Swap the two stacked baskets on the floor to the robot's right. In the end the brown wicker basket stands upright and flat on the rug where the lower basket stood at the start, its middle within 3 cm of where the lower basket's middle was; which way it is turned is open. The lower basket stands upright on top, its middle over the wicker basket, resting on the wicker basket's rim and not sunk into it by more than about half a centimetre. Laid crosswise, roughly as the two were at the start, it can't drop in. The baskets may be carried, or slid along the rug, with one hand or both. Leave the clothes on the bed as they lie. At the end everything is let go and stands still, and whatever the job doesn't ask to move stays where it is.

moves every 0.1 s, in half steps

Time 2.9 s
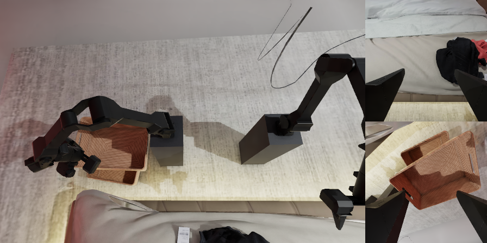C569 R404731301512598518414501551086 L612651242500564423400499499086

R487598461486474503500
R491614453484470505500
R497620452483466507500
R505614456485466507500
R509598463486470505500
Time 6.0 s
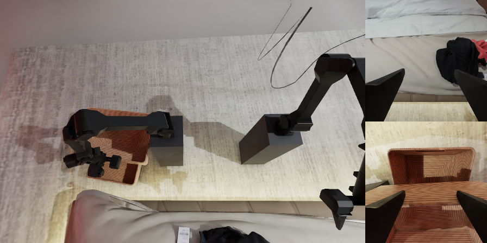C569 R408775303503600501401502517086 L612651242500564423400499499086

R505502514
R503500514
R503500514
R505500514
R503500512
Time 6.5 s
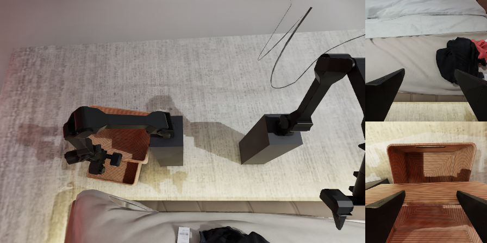C569 R408775306503600501401502517086 L612651242500564423400499499086

R503500510
R503502510
R503502512
R503500510
R503500512
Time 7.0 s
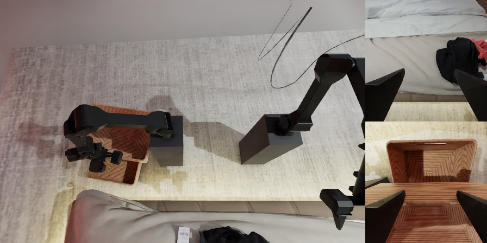C569 R409775308503600501401502517086 L612651242500564423400499499086

R503500512
R503500510
R503500510
R503500512
R503500508
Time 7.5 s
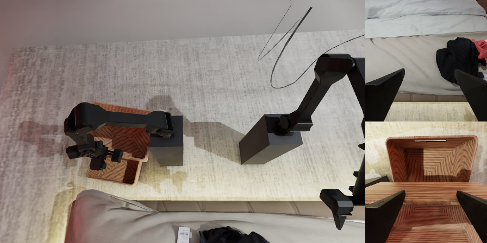C569 R409775310503600501401503517086 L612651242500564423400499499086

R502500504
hold
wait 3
R496506494498500502500
R486522477491502507500
R477542456481504511500
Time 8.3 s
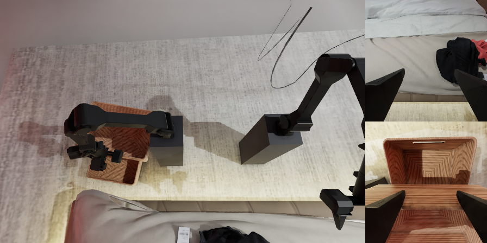C569 R408778308500600498402500518086 L612651242500564423400499499086

R466554436473506516500
R463564421465506518500
R466568411461504519500
R476566410459502517500
R486560415459500515500
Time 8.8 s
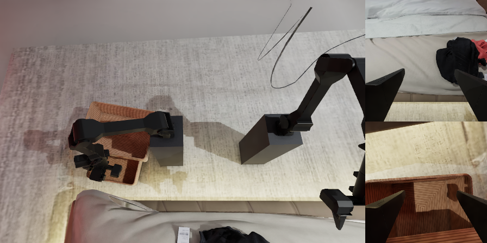C569 R400794289484593468403492523086 L612651242500564423400499499086

R495550421463500513500
R501538434467498510500
R505526450474498506500
R504516470484498505500
R503506488494498502500
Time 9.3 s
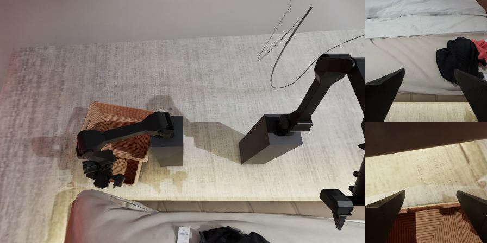C569 R401802277479583449404491525086 L612651242500564423400499499086

hold
hold
hold
hold
R500512498
R498524498
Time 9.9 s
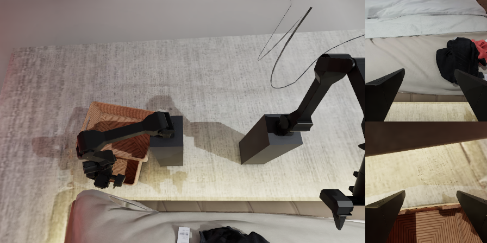C569 R401802276479583448403491524086 L612651242500564423400499499086

R500530496
R500530498
R500528498
R503518510504500498500
R504506522506498496500
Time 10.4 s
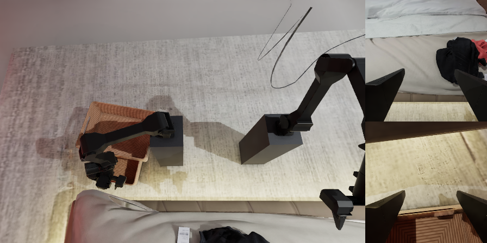C569 R401808276480583448403491524086 L612651242500564423400499499086

R510504533508498495500
R510504535510498495500
R512504533510498495500
R512504533510496495500
R510504533510496495500
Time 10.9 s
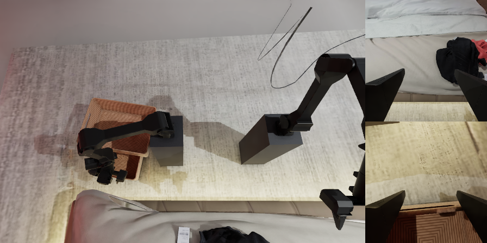C569 R403808283484587453402493521086 L612651242500564423400499499086

R510504527508498497500
R508504529508500497500
R510504531508498495500
R510504535511498493500
R508502533510498495500
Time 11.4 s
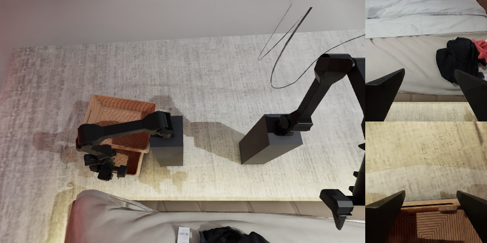C569 R404808290488590459402495517086 L612651242500564423400499499086

R512504533510498495500
R512504535510498495500
R510504535511498493500
R508504527508498495500
R510504527508500495500
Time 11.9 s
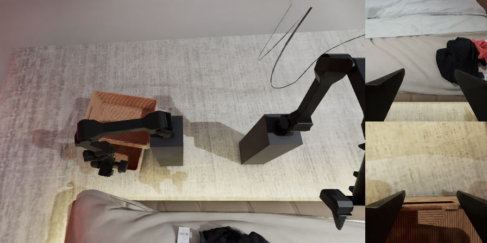C569 R405808296492593465401497515086 L612651242500564423400499499086

R514504531510500495500
R512504535511498493500
R514504535511498493500
R512504535510498495500
R510504535510500495500
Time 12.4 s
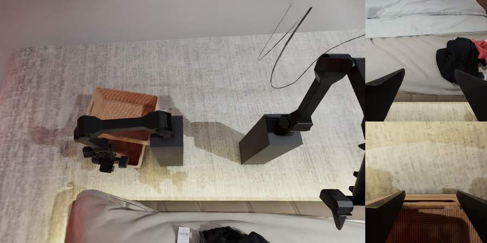C569 R406809304495596472401499513086 L612651242500564423400499499086

R510504535511500493500
R510502529508500495500
R510504527508500497500
R508502531510500497500
R510502535510498497500
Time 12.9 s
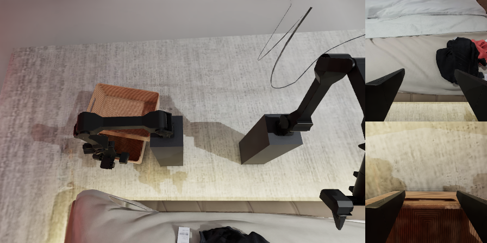C569 R407809310498598479401501513086 L612651242500564423400499499086

R510504535510500497500
R512504533510500497500
R510502533510500497500
R508502535510498499500
R508502527508500499500
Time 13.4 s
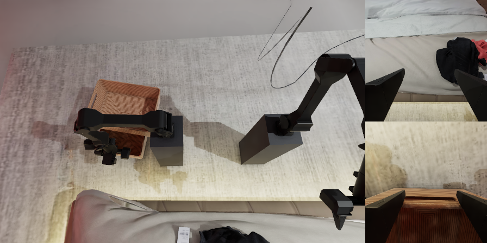C569 R409809318500599486401502512086 L612651242500564423400499499086

R506502526508500499500
R508502531510500499500
R510502533510500497500
R508502533510500497500
R508502533510500497500
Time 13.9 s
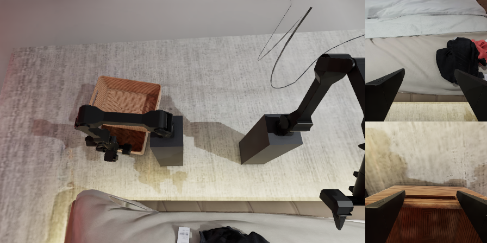C569 R410809325501600494401502512086 L612651242500564423400499499086

R508502533510498499500
R508502533510498499500
R506502526508500499500
R504500526508500499500
R506500528508500499500
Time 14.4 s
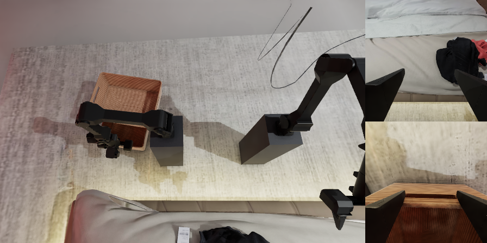C569 R411809331502600501401502511086 L612651242500564423400499499086

R506500532510500499500
R506500532510500499500
R506500532508500499500
R506500532508500499500
R506502532508498499500
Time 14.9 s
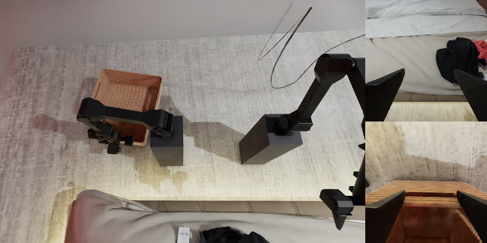C569 R412809339503600508401502510086 L612651242500564423400499499086

R504502524508498499500
R502500524
R504500528
R504500532
R504500530
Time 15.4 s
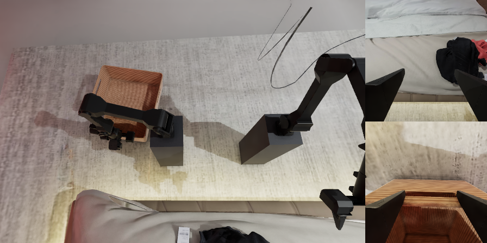C569 R413809346503599510401502510086 L612651242500564423400499499086

R504500530
R504500532
R504502532
R502502524
R502500524500498500500
